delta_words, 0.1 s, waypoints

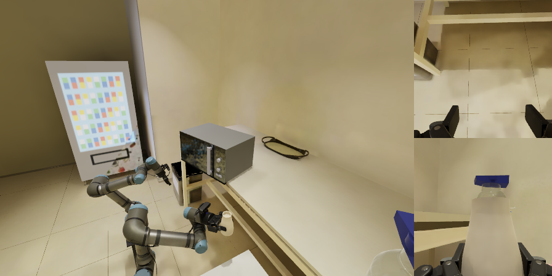R 114 810 752, 77 -28 -57, -59 1 -81, 70. L -361 1023 1442, 43 88 22, 45 0 -90, 87. Camera 1091, 0 37 93, 100 0 0

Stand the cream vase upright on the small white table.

R left 49 down 124 near 88 tipaway 1 cw 12 tipleft 1 close 40
